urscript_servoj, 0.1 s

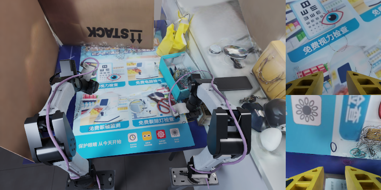R joints -2 91 63 -63 -3 -104, 265 -232 73, -2 4 -100, 98 21 -1, 26. L joints 9 93 70 -32 21 26, 416 235 151, 59 -28 -76, -41 -91 1, 27. Camera -114 12 837, 56 -3 -83, -4 -100 1
servoj([-0.0334, 1.5966, 1.0971, -1.0962, -0.0437, -1.8170]) # right
rq_move(185) # right
servoj([0.1571, 1.6157, 1.2201, -0.5598, 0.3725, 0.4591]) # left
rq_move(181) # left

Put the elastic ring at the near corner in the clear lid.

servoj([-0.0394, 1.6182, 1.0202, -0.9964, -0.0438, -1.8228]) # right
rq_move(177) # right
rq_move(178) # left
